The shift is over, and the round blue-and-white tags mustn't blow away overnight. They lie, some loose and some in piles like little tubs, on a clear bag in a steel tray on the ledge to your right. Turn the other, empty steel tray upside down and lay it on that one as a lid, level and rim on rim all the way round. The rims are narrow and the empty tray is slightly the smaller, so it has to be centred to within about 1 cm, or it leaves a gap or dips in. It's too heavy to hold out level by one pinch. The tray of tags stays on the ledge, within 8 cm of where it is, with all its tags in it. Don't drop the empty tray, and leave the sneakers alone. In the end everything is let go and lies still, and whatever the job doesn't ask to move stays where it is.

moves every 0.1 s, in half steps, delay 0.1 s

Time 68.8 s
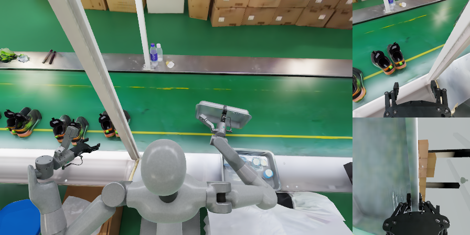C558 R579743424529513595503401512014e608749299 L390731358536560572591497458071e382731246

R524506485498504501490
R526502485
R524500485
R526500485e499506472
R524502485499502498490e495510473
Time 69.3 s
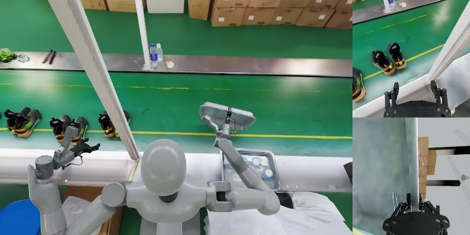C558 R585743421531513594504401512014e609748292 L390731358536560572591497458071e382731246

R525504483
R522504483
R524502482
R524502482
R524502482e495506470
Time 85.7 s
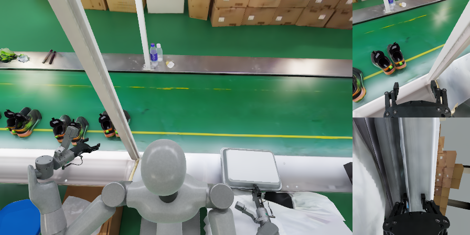C558 R619797315507538592504407537029e556732218 L390731358536560572591497458071e382731246

R500496494469500501500
R502496496469500501500
R499490496479498500500e500492497
R496490493486496499500e484518500
R502480493492500499500
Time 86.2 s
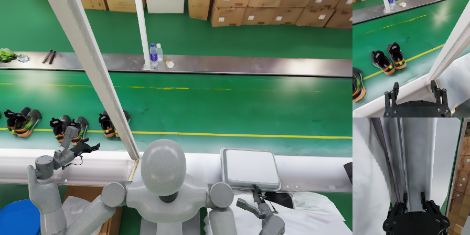C558 R618797313506563578505422562028e556725217 L390731358536560572591497458071e382731246

R498476489489500499500
R495476483486500499500e486490496
R495476486487500501500e483504499
R496472493494500500500
R493472492496498498500
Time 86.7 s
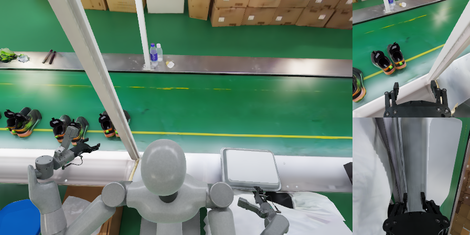C558 R617793310505570572506428569028e553724216 L390731358536560572591497458071e382731246

R491474489494500500500e477508499
R491476489e473522500
R493472495499500498500
R491472492
R491474489494500500500e480508502
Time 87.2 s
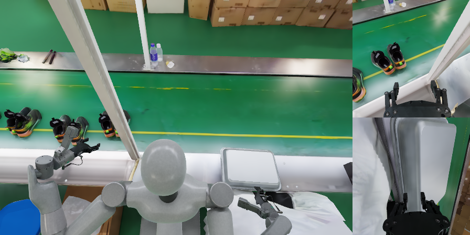C558 R615786308505572569506430572028e549723216 L390731358536560572591497458071e382731246

R491476489e479522503
R495470497499500498500
R492472491
R491476489496500498500e483506502
R491476489494500500500e483518502
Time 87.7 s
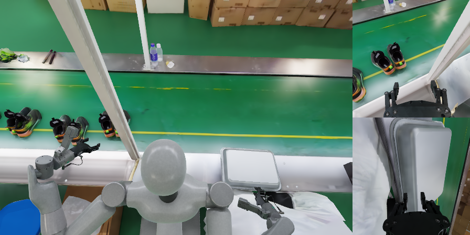C558 R612779305505575566506433574028e544722216 L390731358536560572591497458071e382731246

R493472495
R492474491497498497500
R491474489496498498500
R495484494e493524504
R499496496e495536504
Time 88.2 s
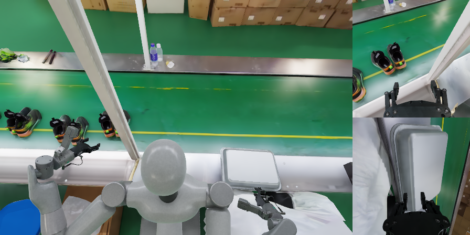C558 R610773302504577564506436576028e541721216 L390731358536560572591497458071e382731246

R501496507
hold
hold
hold
hold
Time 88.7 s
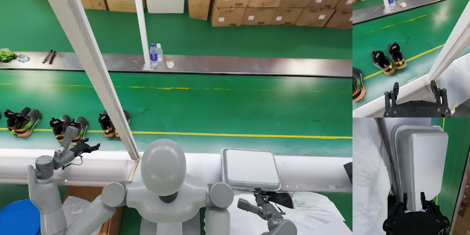C558 R609772303504576565506435576028e541725216 L390731358536560572591497458071e382731246

hold
hold
hold
hold
hold
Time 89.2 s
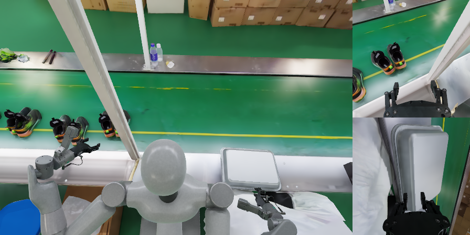C558 R609772303505576564505435576028e541725216 L390731358536560572591497458071e382731246

hold
hold
hold
hold
hold
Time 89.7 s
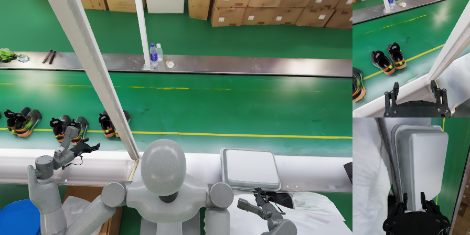C558 R609772303505576564505435576028e541725216 L390731358536560572591497458071e382731246

done
